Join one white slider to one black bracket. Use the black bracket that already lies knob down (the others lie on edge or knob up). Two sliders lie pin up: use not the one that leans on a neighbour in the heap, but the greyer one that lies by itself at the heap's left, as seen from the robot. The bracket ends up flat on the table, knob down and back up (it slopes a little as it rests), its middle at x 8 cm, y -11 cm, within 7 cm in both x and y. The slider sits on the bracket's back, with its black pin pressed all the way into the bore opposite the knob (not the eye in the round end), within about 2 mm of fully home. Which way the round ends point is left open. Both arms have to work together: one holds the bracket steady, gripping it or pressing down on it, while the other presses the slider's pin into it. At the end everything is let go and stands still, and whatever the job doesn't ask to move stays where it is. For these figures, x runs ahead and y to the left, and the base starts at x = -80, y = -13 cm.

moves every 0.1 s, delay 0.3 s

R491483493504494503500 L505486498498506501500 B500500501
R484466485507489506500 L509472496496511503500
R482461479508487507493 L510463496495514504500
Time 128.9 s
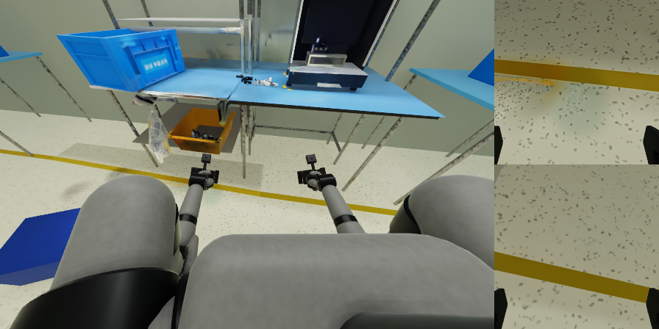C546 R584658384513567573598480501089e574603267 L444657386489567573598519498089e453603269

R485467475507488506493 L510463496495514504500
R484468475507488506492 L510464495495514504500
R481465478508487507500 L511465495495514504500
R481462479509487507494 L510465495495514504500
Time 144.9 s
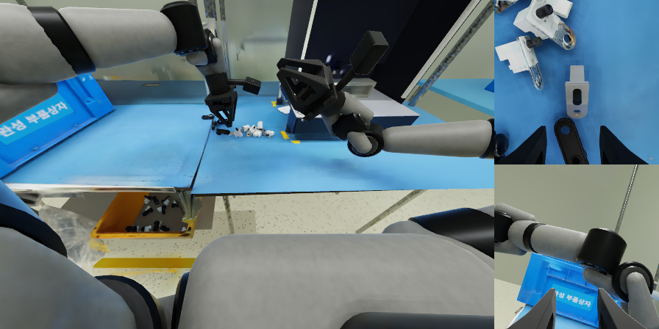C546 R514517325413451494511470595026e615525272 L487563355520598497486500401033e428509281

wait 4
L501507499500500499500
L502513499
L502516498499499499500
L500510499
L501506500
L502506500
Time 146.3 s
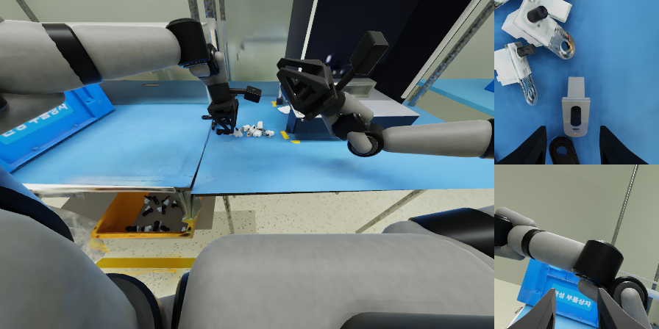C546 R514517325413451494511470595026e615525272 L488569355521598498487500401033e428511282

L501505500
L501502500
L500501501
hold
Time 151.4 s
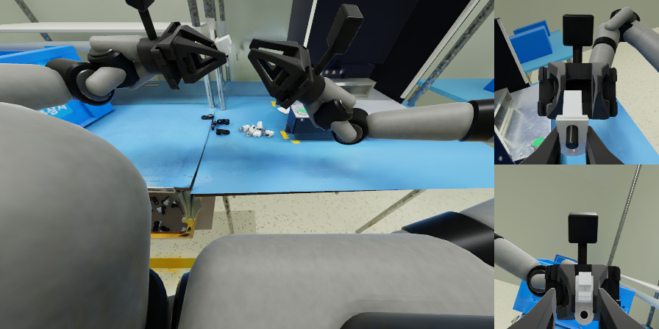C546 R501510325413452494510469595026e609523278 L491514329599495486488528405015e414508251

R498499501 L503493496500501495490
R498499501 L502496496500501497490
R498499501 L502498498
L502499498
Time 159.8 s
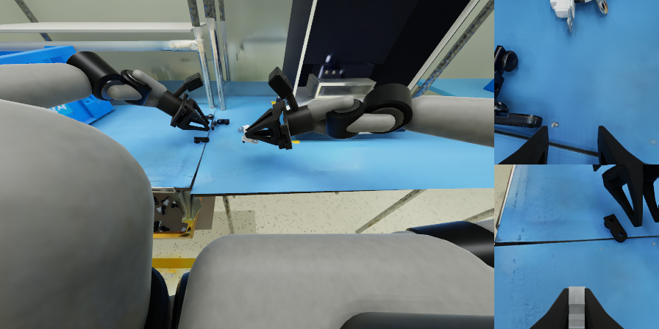C546 R499552326408536514513495599009e615529268 L469566354570569515521500402031e413514260

L486496487501497499500
L483498486500496500500
L485499490501496500500
L491500492
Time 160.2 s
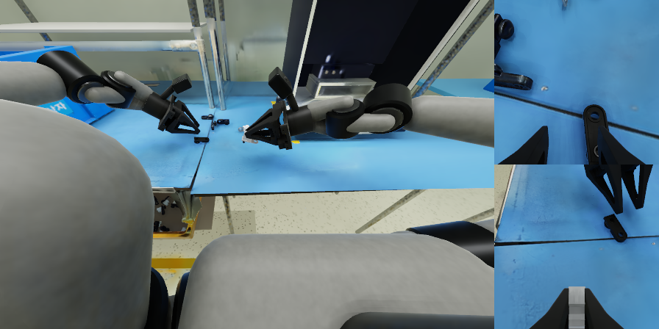C546 R499553326408536514513495599009e615529268 L462565349568570519526501404031e413510253

L493501494
L494500495501499499500
L495501495
L495502495500498499500
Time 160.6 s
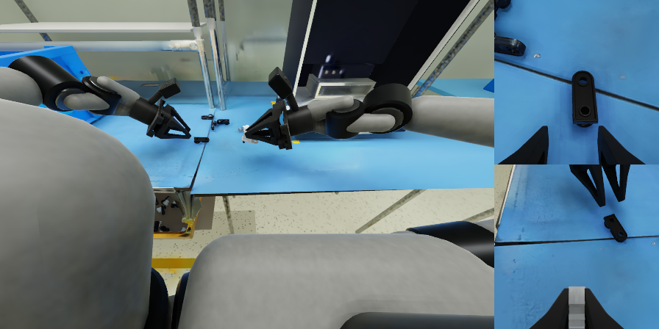C546 R499553326408536514513495599009e615529268 L456566345567571523530502405031e414507247

L496501495
L496501495
L498499497
L500499498
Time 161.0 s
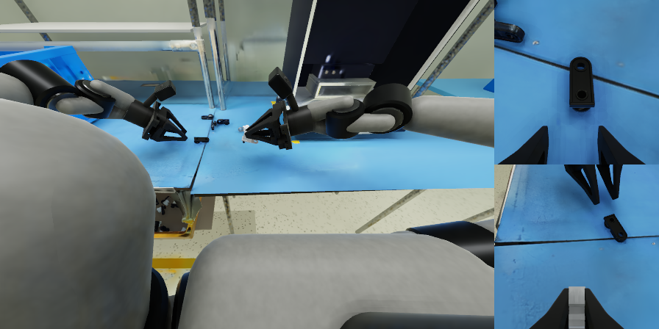C546 R499553326408536514513495599009e615529268 L454567344566571524532502405031e414506245

L501498499
L501498499
L501498499
hold
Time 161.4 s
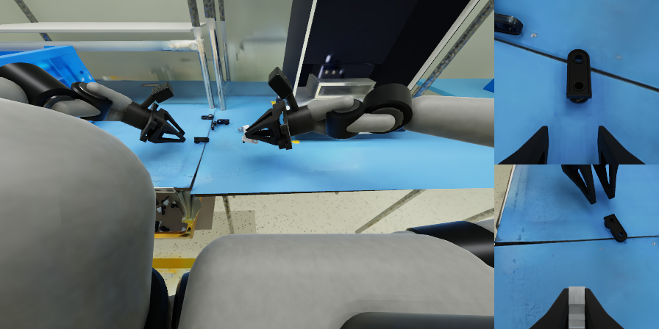C546 R499553326408536514513495599009e615529268 L453567343566571524533502405031e414506244

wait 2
L509505501500499500505
L517510502499500500505
L514508502
L509508504
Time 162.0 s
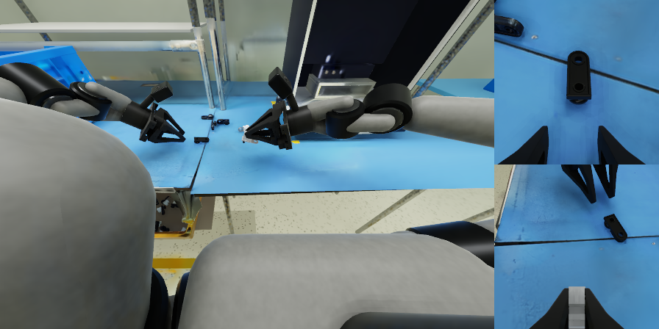C546 R499553326408536514513495599009e615529268 L453567343567570525533502406032e414506244

L507510505
L507510504
L505508502
L501505502
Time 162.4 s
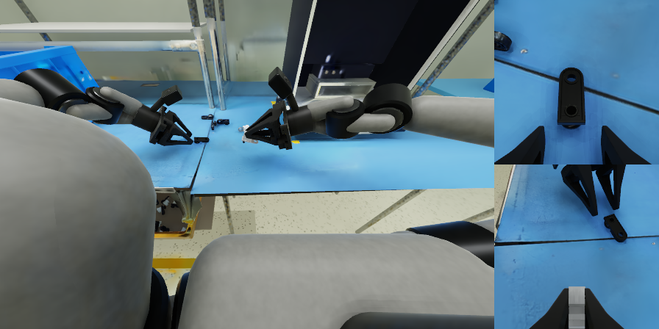C546 R499553326408536514513495599009e615529268 L458569344568570524532501405035e414507246

L501503502
L500503501
L500502501
L499502501501499501465
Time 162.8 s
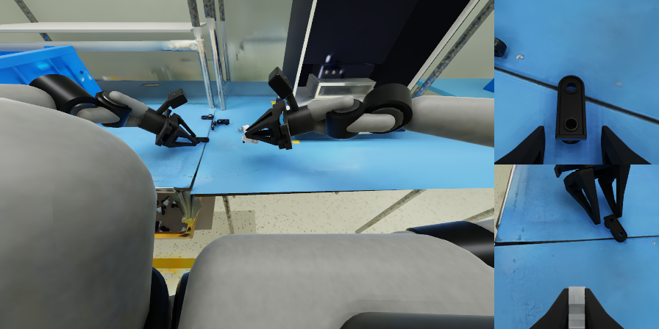C546 R499553326408536514513495599009e615529268 L460571344568569524532501405035e413508247

L499502501501499501465
L500502500500500501480
L499502500500500501484
L499501500500500501484
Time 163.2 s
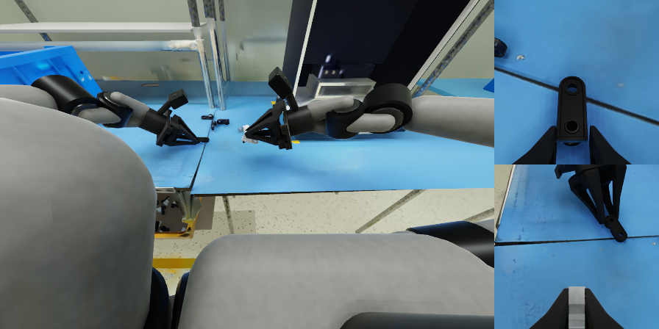C546 R499553326408536514513495599009e615529268 L460572344568569525533501406019e413508248

L499501500500500500484
hold
hold
L499499500
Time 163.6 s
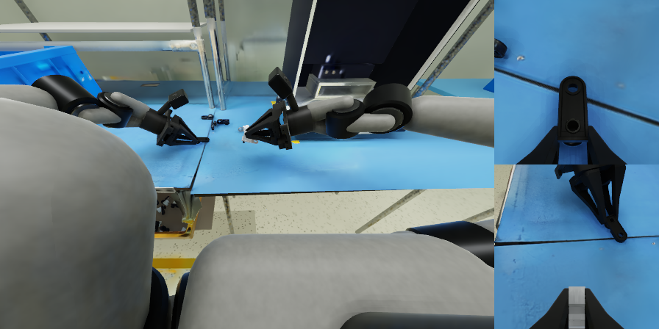C546 R499553326408536514513495599009e615529268 L460572344567570525533502405017e413508248

L499496500
L499489500
L500482501
L500484500
L502488500
L502494499
L503495499
L503495499
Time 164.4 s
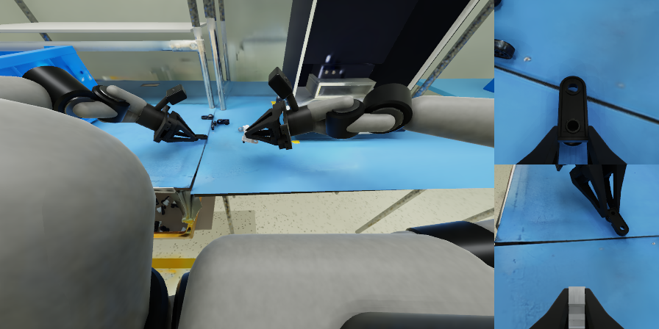C546 R499553326408536514513495599010e615529268 L459569345566571525533502406017e414507247

L503495499
L502496500
L502497500
L501498500
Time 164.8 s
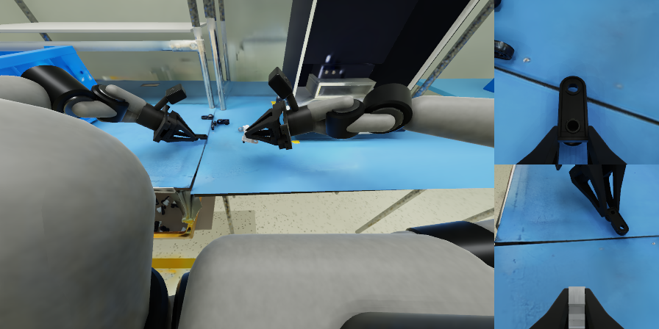C546 R499553326408536514513495599010e615529268 L460569344567570525533502406017e414507247

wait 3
R498502500 L508499495500505500490
R497504501 L516500490500511500490
R496505501 L521500487501515499490
R496506502 L521501487501515499490
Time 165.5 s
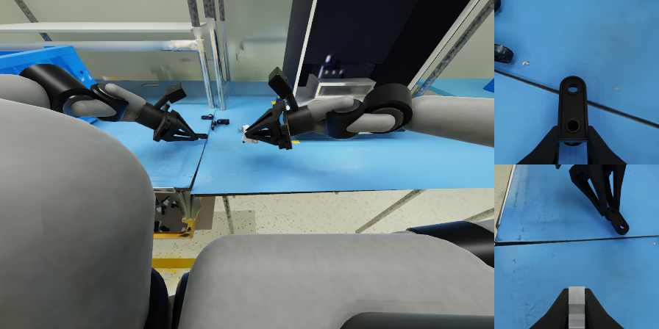C546 R499553325408536514513495599010e615529268 L460568344567570524532501405017e414507247

R496505503 L520502487500515500490
R496505503 L520503487500516500490
R496505504 L521502488500515499490
R496505504 L521503487500515499490
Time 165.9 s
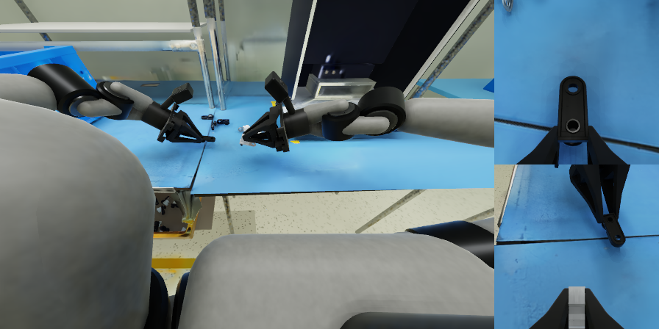C546 R497554325408536512512496599010e614529269 L467567339572569511514501401017e414508248

R497505503 L520503487500515499490
R497505503 L519504488501514499490
R494506504 L515507491501510500490
R492507504 L511510493500508500490
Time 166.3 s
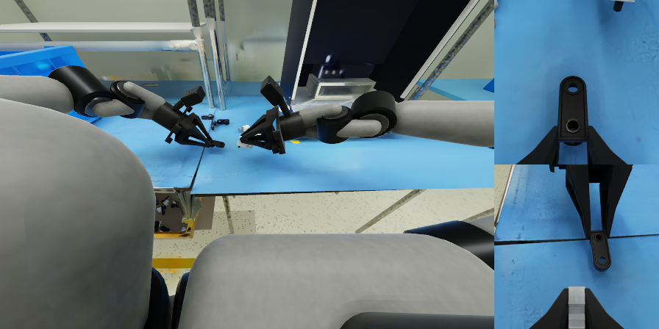C546 R496556325408536512512497599010e613528271 L475567334573568496494501400017e413510251

R491507504 L506511496500505500490
R491507504 L502511498
R492506504 L500509500
R495504503 L500507501
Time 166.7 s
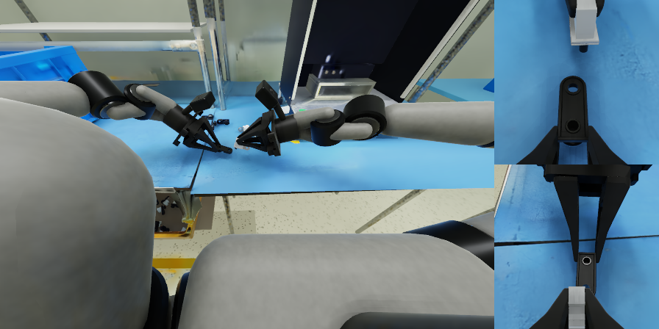C546 R493558326408536513512496599010e612528274 L480569331573568487481502402017e413512254

R496503503 L500506501
R495503504 L500506501
R494504503 L500507501
R493505503 L500507502
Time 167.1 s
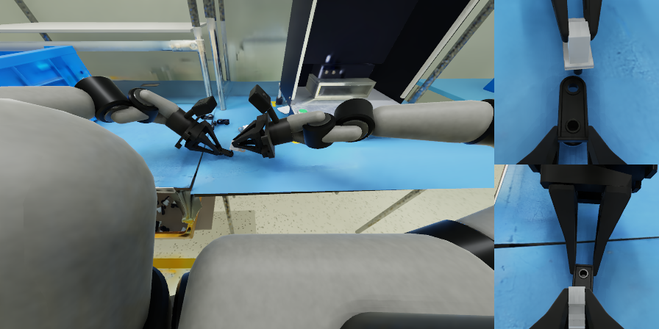C546 R490560327408537513512497599010e610527277 L481570330572568486479501402017e412513255

R495503503e494492506 L500506502
R498501502e497492503 L500504502
R499499501 L500504502
R498498499 L500504502
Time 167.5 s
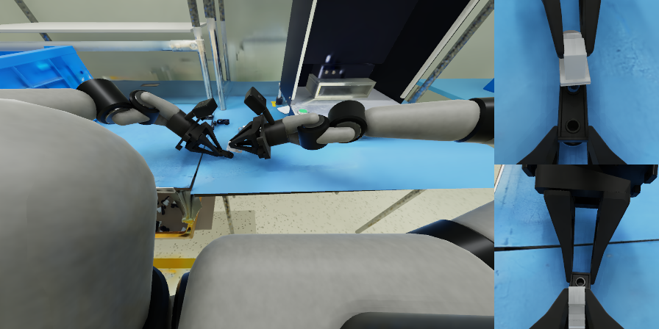C546 R488562328408536513513497599010e608526279 L481571330572568485479501402017e412513255

L500503501
L499503501
L499503500
L499503500
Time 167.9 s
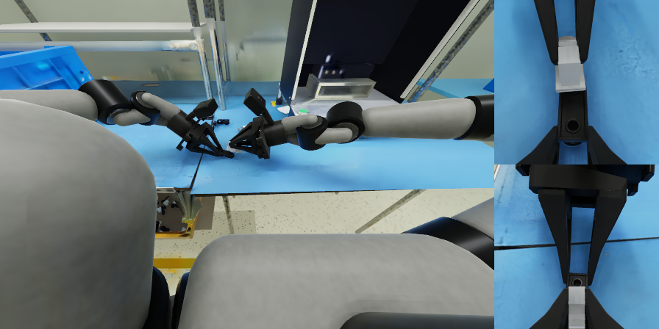C546 R488562328408536513513497599010e607524280 L481572330572568486479502402017e412513255

L499502500
L499502500
L499502500
L499502500
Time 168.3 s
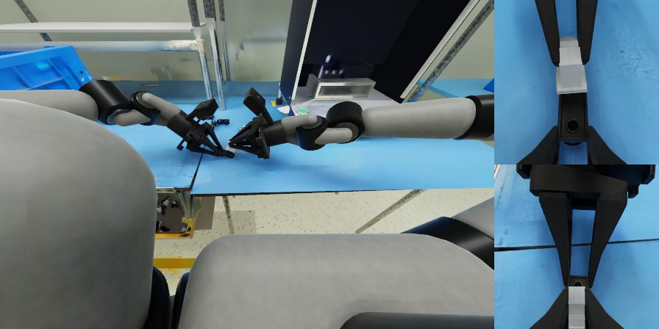C546 R488562328408536514513496599010e607524280 L481572330573567486479503402017e412513255

L499502500
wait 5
R497500501 L499502500
R495501501501501500491 L499502500
R493501501 L499502500
R494501502 L499502500
R494502503 L499502500
R496500503 L499502500
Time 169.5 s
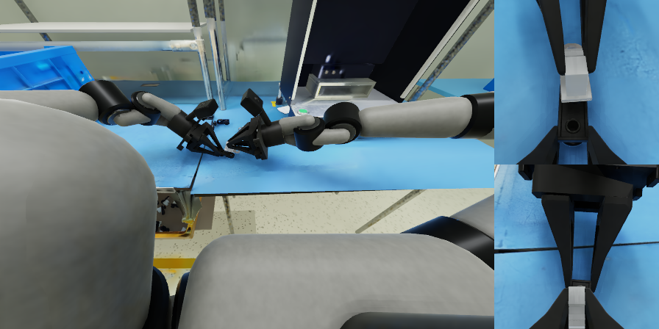C546 R487562328408536514513495599010e606524281 L481572330573567486479503402017e412513256

R498500502
R500500502 L499502500
R500500503
R500500503 L499502500
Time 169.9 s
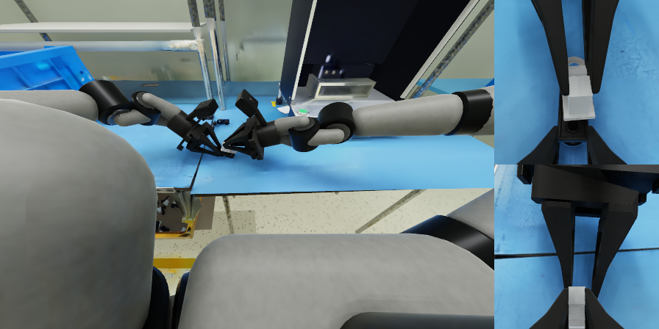C546 R484563328408537514513494599010e604523283 L481572330573567486479503402017e412513256

R501500502
L499502500
L499502500
L499502500
hold
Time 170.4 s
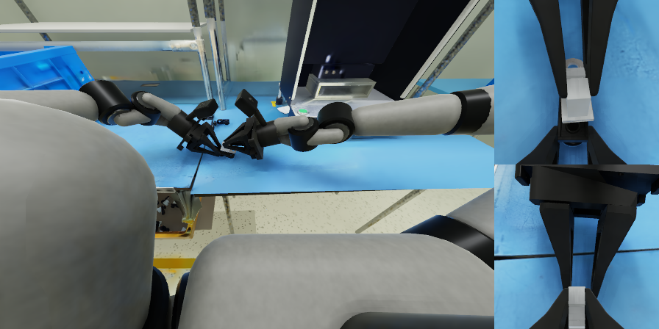C546 R484563328408536514513494599010e604523283 L481572330573567486479503402017e412513256

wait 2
L499502500
L499502500
L499502500
R499501501
R498501503 L499502500
R497501503 L499502500
R497501502 L499502500
R497503500 L499502500
R497504501
R498503500e496494503 L499502500
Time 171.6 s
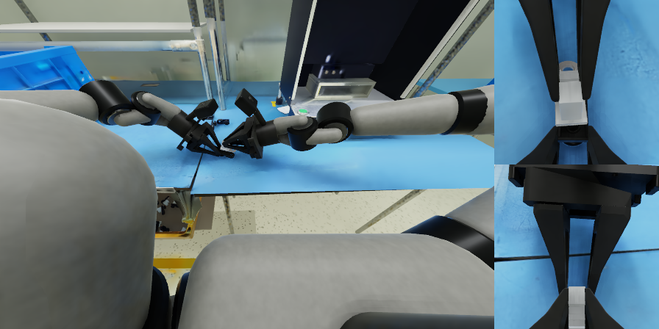C546 R484563329408536515514495599010e604523284 L481572330573567486479503402017e412513256

R499502500e497494502
L499502499
L499502499
L499502499
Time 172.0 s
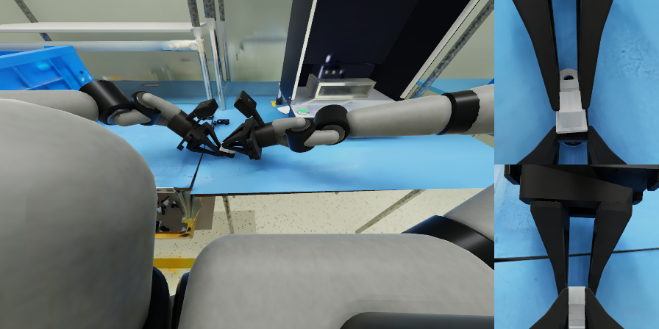C546 R483564330408536515514496599010e603523285 L481572330573567486479503402017e412513256

L499501499
L499502499
L499502499
L499501499
L499501499
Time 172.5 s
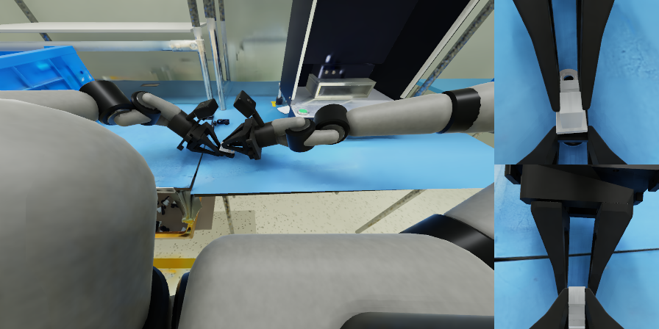C546 R483564330408536515514495599010e603522285 L481572330573567486479503402017e412513256

L499502499
L499501499
L499501499
R499503501
R498506501
R498506499
R498508499 L500502498
R498510499 L500502498
R499510499 L501502498
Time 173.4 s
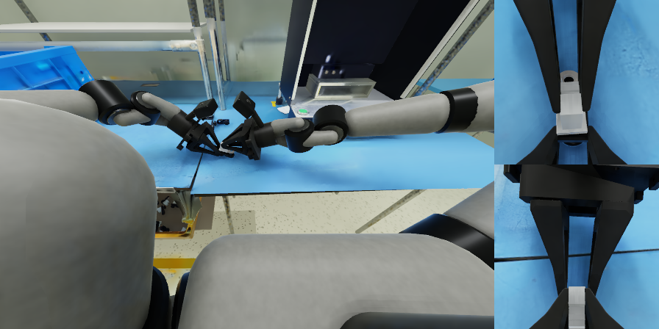C546 R483564330408536515514494599010e602521285 L481572331573568487479503402017e412513256

R500509498e497497503 L502502497
R500509498e497497502 L502502497
R501508498 L502502497
R501508498 L502502496
